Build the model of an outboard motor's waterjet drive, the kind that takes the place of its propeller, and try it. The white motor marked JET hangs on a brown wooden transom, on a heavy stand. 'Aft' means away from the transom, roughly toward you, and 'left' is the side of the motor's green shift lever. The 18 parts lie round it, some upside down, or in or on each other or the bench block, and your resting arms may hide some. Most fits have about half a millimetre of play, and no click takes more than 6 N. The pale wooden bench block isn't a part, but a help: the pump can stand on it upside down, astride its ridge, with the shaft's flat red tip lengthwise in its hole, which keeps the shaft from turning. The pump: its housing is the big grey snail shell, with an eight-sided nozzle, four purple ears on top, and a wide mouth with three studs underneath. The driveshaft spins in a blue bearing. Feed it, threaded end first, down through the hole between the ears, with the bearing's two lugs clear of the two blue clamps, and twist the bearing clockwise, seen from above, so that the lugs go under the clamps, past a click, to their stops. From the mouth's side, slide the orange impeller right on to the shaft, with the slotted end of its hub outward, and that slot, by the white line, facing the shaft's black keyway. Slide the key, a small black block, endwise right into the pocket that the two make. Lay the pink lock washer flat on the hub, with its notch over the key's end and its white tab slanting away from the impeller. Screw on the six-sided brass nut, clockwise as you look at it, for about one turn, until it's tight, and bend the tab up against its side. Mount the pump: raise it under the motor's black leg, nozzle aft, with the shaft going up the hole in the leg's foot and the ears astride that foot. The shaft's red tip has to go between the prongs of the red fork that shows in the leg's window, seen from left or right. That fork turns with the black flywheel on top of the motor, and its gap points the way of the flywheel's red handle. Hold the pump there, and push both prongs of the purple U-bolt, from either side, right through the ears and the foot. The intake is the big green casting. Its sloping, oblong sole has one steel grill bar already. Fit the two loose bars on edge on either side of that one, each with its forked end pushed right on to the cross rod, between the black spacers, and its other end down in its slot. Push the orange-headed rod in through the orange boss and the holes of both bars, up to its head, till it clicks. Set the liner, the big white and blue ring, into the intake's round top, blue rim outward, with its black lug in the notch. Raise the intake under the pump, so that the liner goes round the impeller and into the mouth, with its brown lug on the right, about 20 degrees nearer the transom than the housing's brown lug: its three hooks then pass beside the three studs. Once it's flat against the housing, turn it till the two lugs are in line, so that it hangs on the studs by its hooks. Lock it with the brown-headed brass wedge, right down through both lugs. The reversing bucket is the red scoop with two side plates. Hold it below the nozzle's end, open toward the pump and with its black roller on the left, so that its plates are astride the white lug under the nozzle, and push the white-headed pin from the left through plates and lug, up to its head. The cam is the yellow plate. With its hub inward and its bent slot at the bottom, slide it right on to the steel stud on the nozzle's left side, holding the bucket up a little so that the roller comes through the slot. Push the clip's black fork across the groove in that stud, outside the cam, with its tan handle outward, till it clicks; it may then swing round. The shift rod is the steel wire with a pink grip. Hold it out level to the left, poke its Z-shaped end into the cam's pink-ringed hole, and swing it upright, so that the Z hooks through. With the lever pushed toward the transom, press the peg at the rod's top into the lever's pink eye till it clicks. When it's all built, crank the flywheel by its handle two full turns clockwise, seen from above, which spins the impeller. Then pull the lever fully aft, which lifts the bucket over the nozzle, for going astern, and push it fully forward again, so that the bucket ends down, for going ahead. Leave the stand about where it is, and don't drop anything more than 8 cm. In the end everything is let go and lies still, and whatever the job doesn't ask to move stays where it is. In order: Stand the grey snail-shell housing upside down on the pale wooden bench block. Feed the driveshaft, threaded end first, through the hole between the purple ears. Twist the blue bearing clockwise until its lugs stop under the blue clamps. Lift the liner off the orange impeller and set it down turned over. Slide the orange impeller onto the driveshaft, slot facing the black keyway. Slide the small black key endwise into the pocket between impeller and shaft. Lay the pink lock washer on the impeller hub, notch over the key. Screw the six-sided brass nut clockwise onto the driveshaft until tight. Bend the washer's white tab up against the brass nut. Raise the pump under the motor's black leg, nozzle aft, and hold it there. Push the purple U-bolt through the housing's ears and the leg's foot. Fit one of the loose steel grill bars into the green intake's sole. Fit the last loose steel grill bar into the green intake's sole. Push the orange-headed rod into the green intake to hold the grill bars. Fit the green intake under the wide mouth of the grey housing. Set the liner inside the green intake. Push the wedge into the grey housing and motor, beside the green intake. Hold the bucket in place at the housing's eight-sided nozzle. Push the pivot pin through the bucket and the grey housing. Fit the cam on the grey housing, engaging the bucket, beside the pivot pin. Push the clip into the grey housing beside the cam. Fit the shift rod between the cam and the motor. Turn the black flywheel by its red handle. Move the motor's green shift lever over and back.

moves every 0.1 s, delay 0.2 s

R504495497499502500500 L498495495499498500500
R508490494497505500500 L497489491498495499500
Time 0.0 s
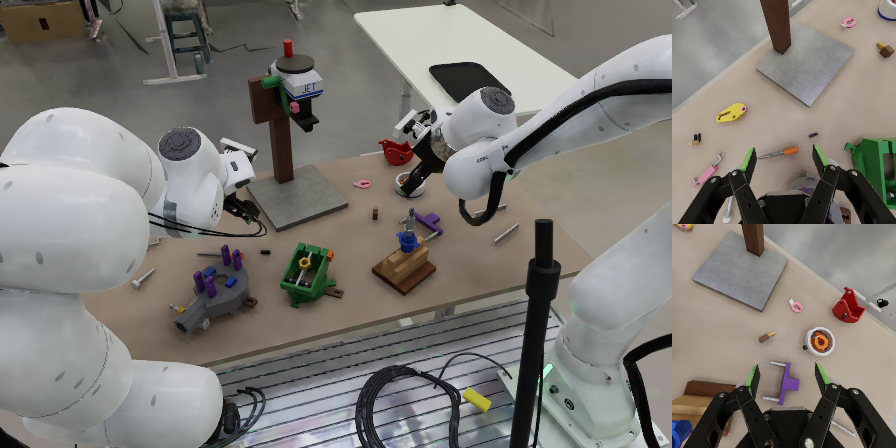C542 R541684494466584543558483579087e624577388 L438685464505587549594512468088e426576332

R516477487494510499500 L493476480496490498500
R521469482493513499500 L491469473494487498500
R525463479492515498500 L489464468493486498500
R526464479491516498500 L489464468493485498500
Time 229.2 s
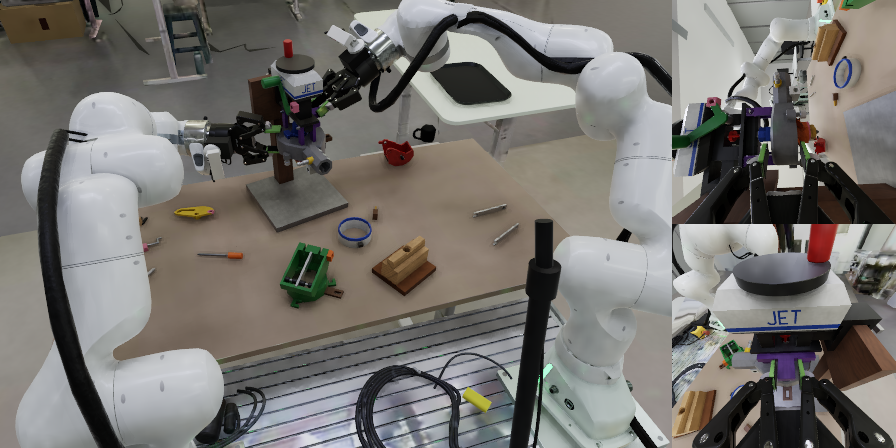C542 R484644510425551457451500587035e623610459 L465660505600499496501600501053e409612401

R527495507501500498500 L481501501
R533503504501500496500 L481502501
R534512498502501495500 L488501501
R532516496503501495500 L494501501
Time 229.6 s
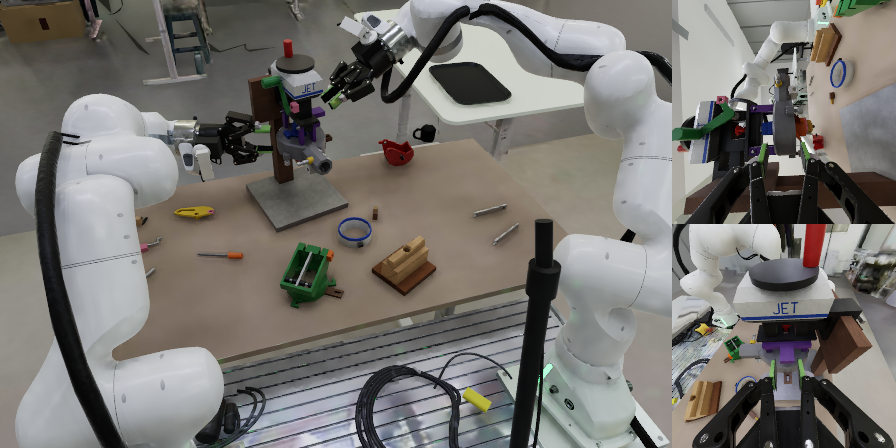C542 R493641514426552458451501587035e627608457 L458660506600499496501600501053e407613401

R530519495503501495500e523491488 L497501501
R530518496503502495500e522492488 L498501500
R531518496503502495500
R531519495503502494500
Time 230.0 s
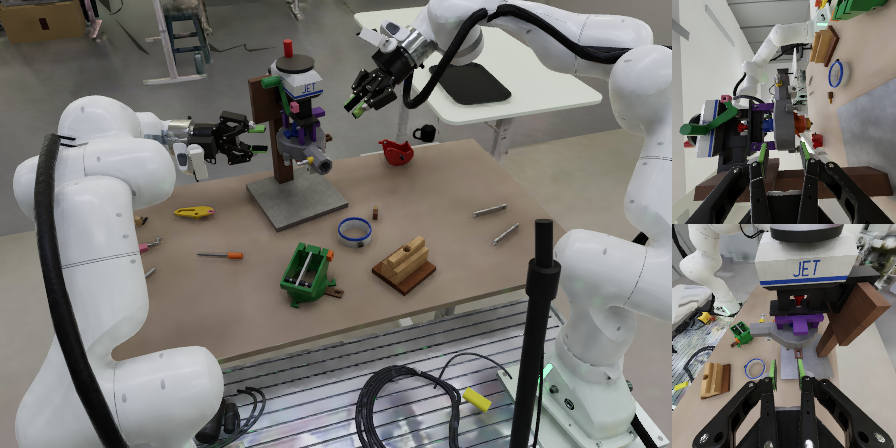C542 R506647513430559460452501588035e635603452 L455660506600499496501600501053e406614401

R518511497502501496500
R518511498502501497495
R523514498502501496495
R534520496503501494500
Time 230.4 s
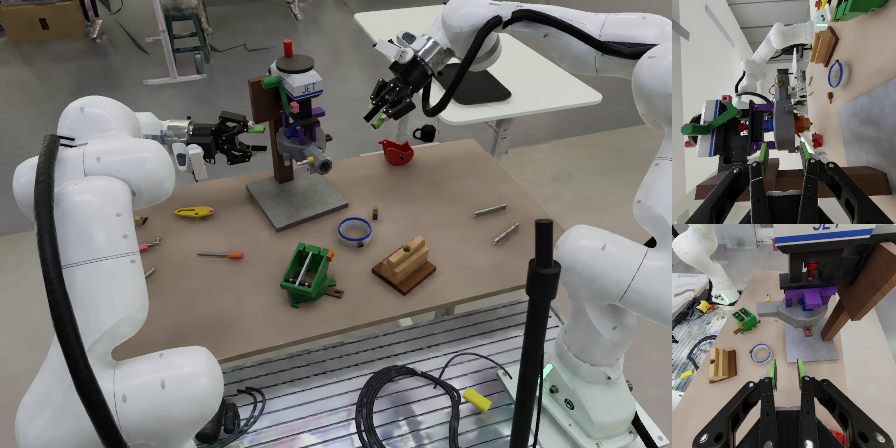C542 R517653512433565464454502589035e642600447 L455660506600499496501600501053e406614401

R520510497502501496500
R518511496502501497500
R522514497503501496500e512497489
R534520497504501494500e516494484
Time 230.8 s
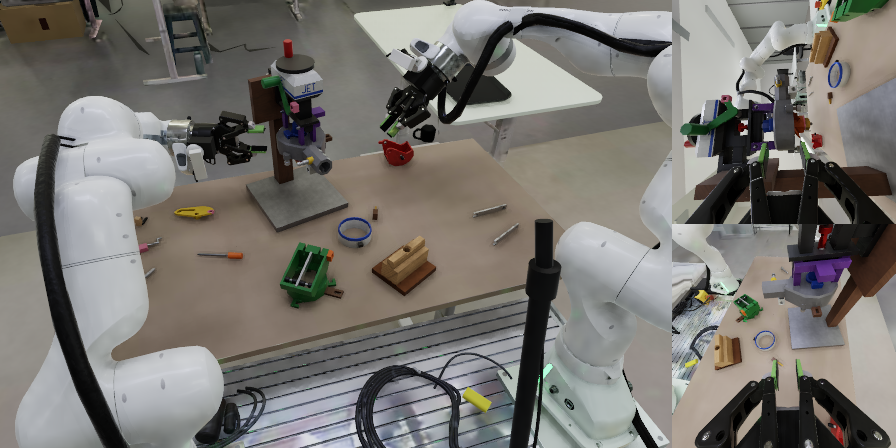C542 R527658511436569466455502589030e645597442 L455660506600499496501600501053e406614402

R520510498502501497500
R517510497502501497500
R522514497503501495500
R534520496503501494500
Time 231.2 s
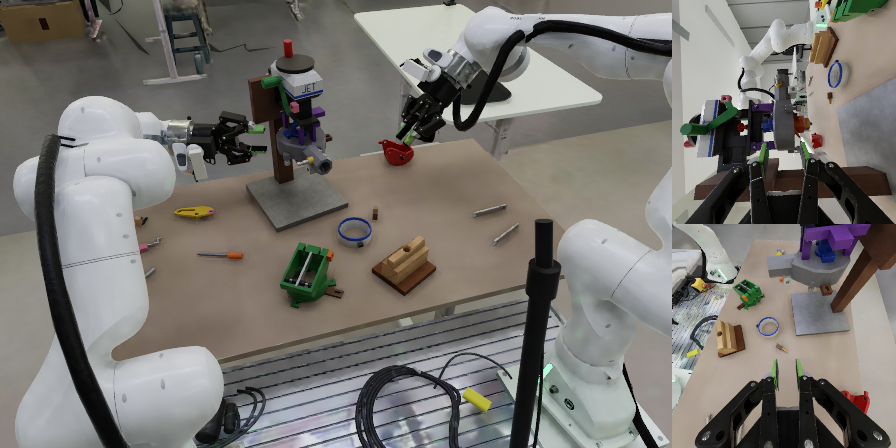C542 R537664510440574469456502590030e650595437 L455660506600499496501600501053e406614402

R520511498502501497500
R518511498502501497495
R523514497503501495495
R533519496503501494500
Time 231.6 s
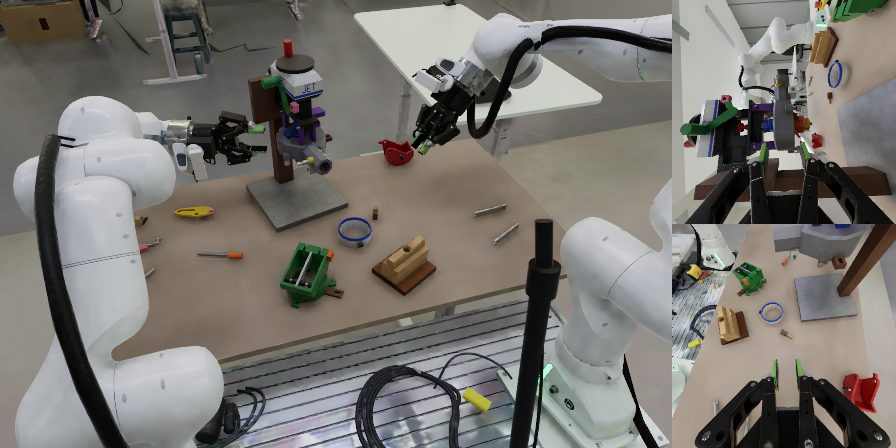C542 R547670509444578472457502590030e652593432 L455660506600499496501600501053e406614402

R520510498503501497500
R517510498503501497500
R523514497503501495500
R534520497503501494500
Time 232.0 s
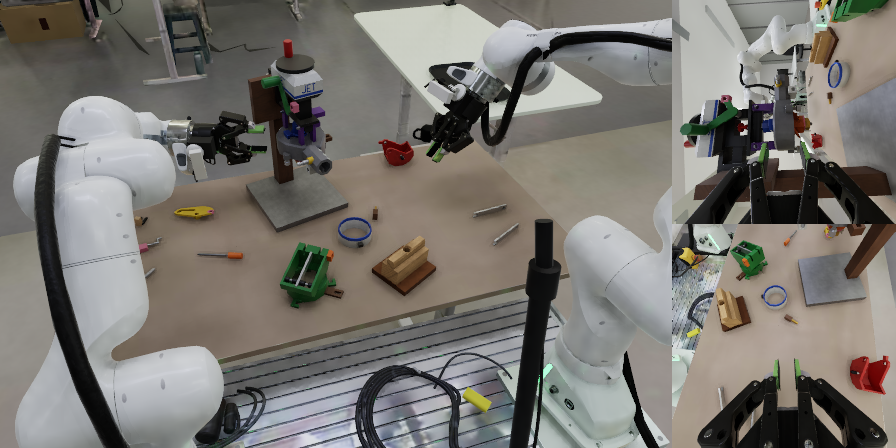C542 R557676508449582475458502591025e654591427 L455660506600499496501600501053e406614402

R520511499502500497500e508500492
R518510498502500497500
R522513497503501496500
R533518497503502495500
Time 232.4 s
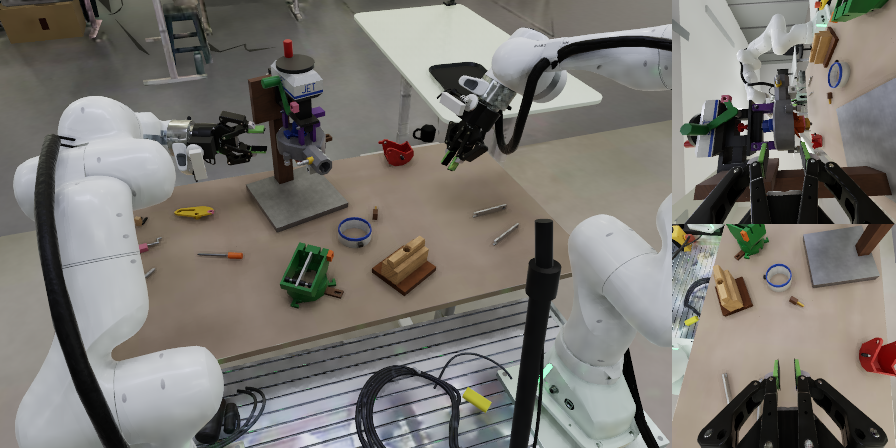C542 R567682507454586478459502591025e656589422 L455660506600499496501600501053e406614402

R520511498503501497500
R517510498503500496500
R523514498503501495500
R534519497503502494500
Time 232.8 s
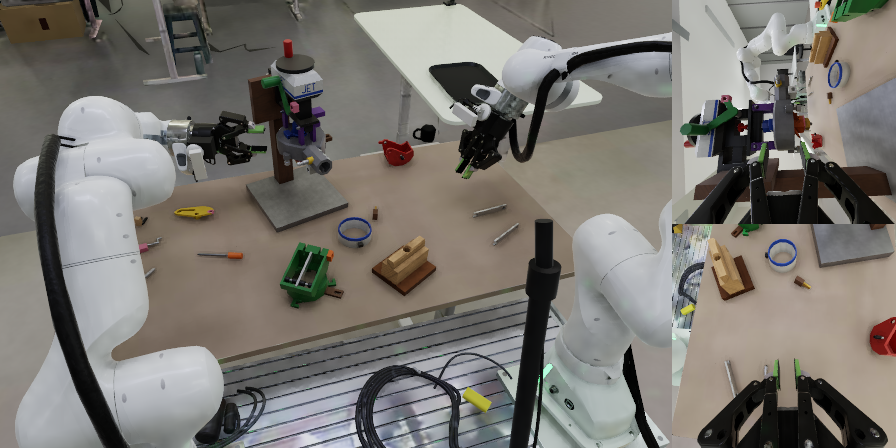C542 R577687506458589481460501592025e658589418 L455660506600499496501600501053e406614402

R520510499502500497500
R517509498502500496500
R522513498503501495500
R533519497504501494500
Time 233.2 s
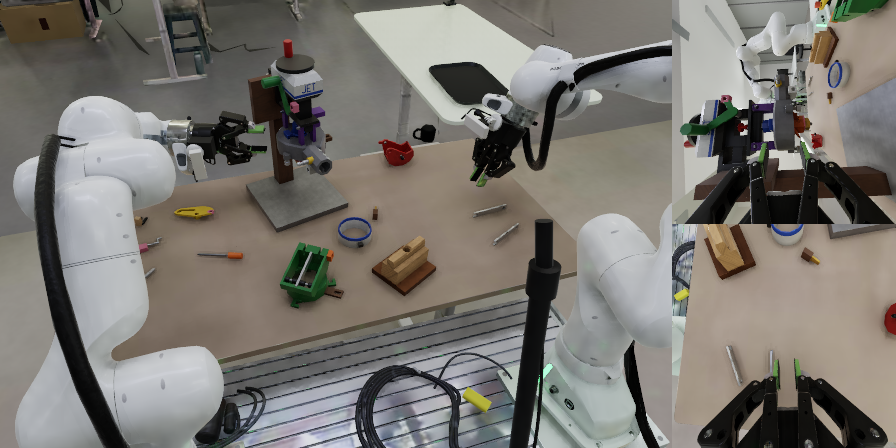C542 R587693505464592484461501592025e658588414 L455660506600499496501600501053e406614402

R520511498503500498500
R514508499502500498500
R515508499502501497500
R520511498502501496500
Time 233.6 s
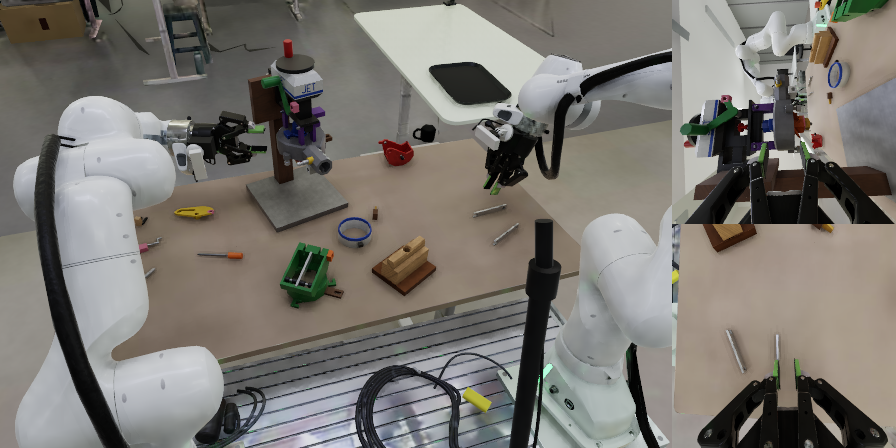C542 R597698504469594487462500593025e659587411 L455660506600499496501600501053e406614402

R515509499502501497500
R510506500
R507504501501500498500
R507504501
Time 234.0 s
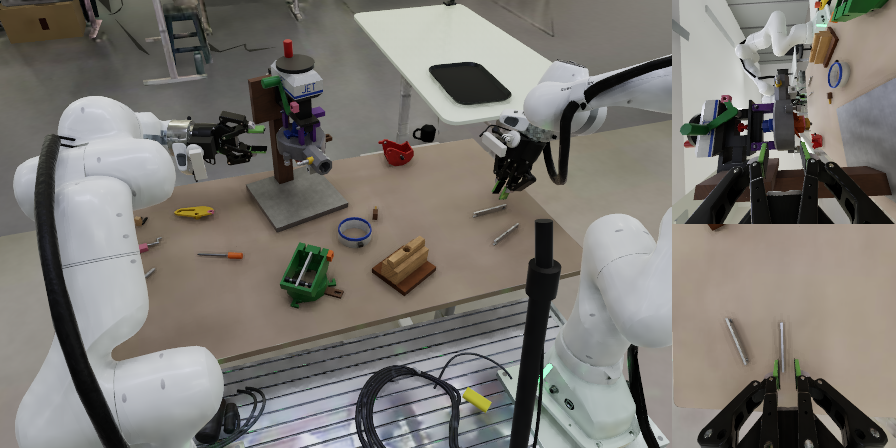C542 R603702503472595489464500593025e659587409 L455660506600499496501600501053e406614402

R507504501502500498500
R507504501
R506504500
R506503500501500499500
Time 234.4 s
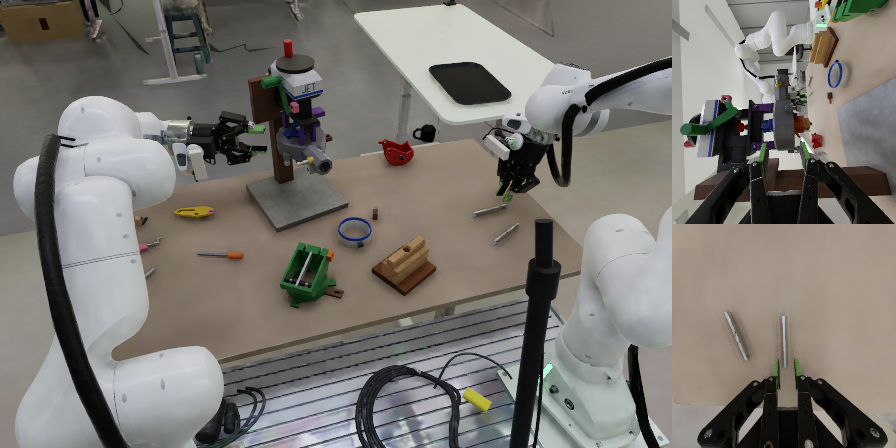C542 R606703503474596490464500593025e658586409 L455660506600499496501600501053e406614402

R505503501
R503502501
hold
hold
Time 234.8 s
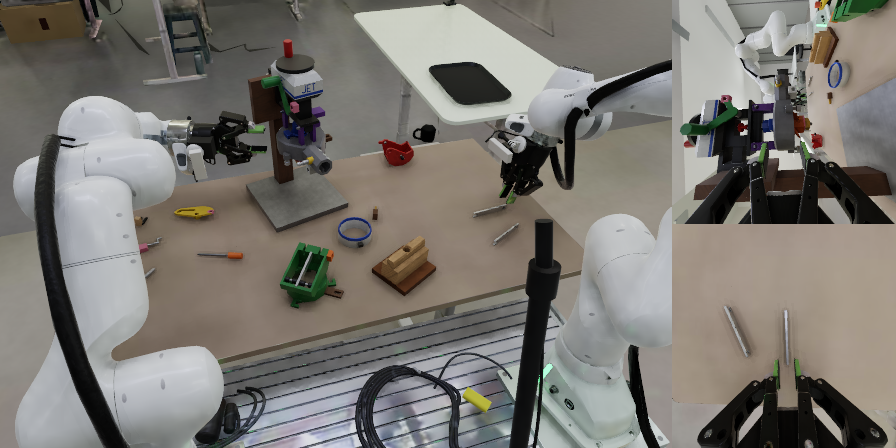C542 R608705503475596491464500593025e659586408 L455660506600499496501600501053e406614402

hold
R499502501
R499505501
R498509500
R497510501
R497509500500500499500
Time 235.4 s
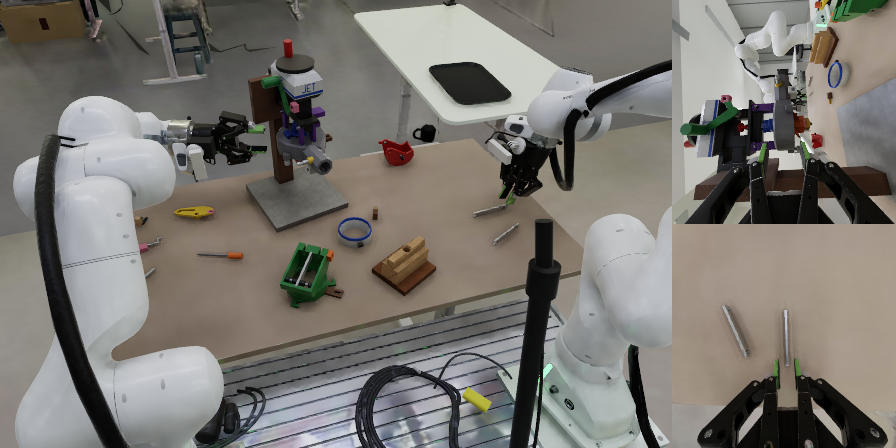C542 R608706503475596491464499593025e658586409 L455660506600499496501600501053e406614402

R498505501
R498504501
R497505501
R497507500
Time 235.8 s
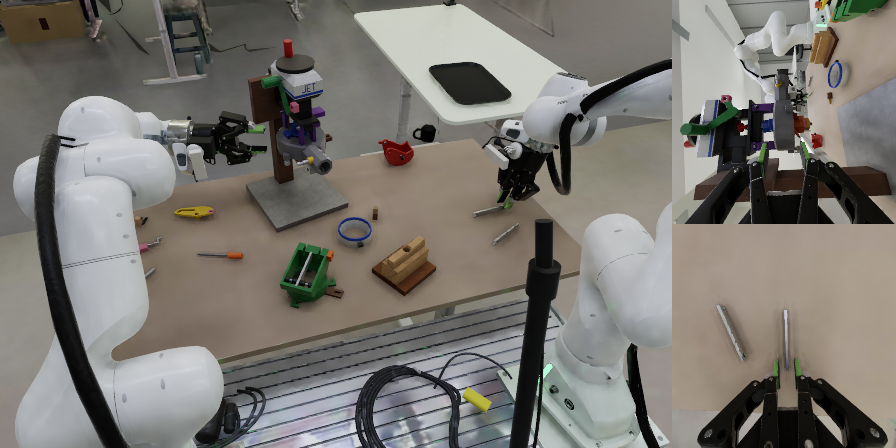C542 R608709503476597491464500593025e657586411 L455660506600499496501600501053e406614402

R498506500
R498504500
hold
hold
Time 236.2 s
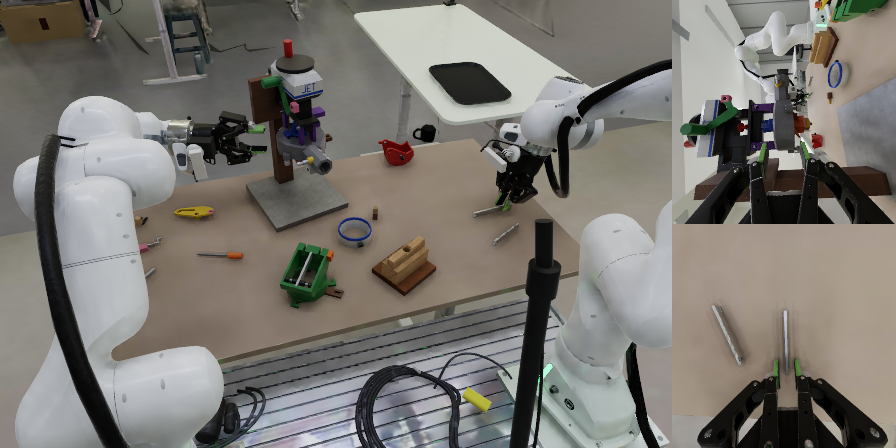C542 R607711503476597491464500593025e656586412 L455660506600499496501600501053e406614402

R499500501501501500474
R500500501501501500474
R500500499500500500477
R500499499500500500487
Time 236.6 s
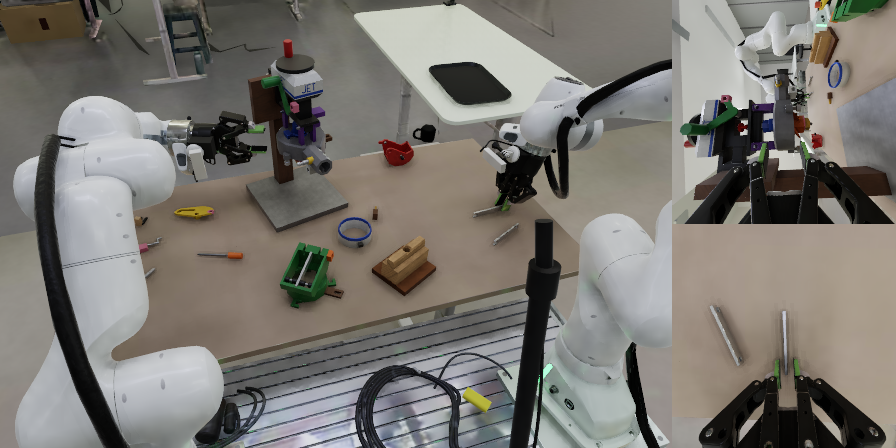C542 R607711503476597492464499593018e656586412 L455660506600499496501600501053e406614402

R499499500500500500494
R499499500500500500495
R499500499500500500495
R499500499
R499499500
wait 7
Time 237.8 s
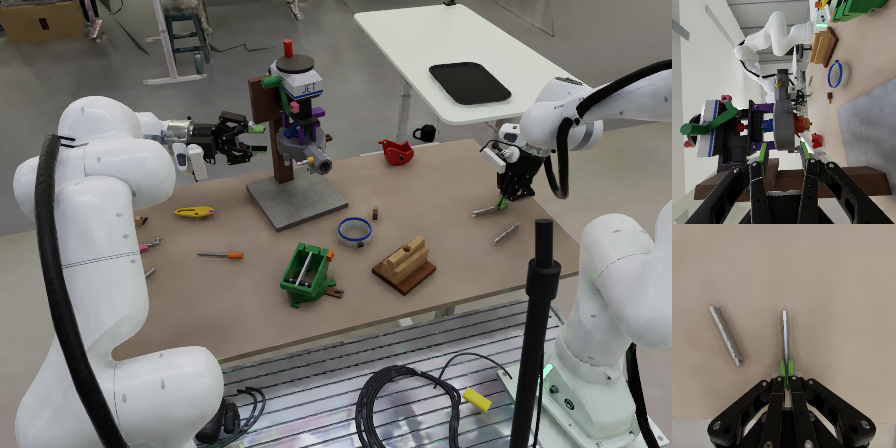C542 R607711503476597492464499593005e656586412 L455660506600499496501600501053e406614401

R500497499 L500500493
R500493499 L500501486
R496484498 L499503473
R491477496500498500495 L499504465500501501500
R492480496 L499503470
R487482492501497499495 L501503472
